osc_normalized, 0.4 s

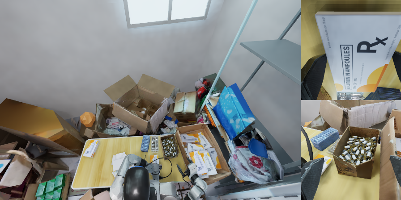R 163 -279 215, 88 39 -27, 39 -92 -5, 82. L 180 -86 28, 19 0 -98, 2 100 0, 75. Camera -49 -63 1125, 67 -3 -74, -7 -100 -3

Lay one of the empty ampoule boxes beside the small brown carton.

[0.000, 0.000, 0.000, 0.000, 0.000, 0.000, -1.00, -0.003, -0.003, -0.034, -0.004, 0.016, 0.008, -0.58]
